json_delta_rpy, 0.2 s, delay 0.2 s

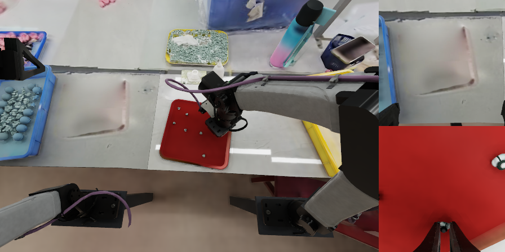R 258 -98 18, -1 0 -100, 64 -77 -1, 8. L 273 361 315, 47 3 -88, 1 -100 -2, 90. Camera 54 -5 577, 36 3 -93, 3 -100 -1

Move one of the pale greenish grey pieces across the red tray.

{"right": {"grip": 0.04}}
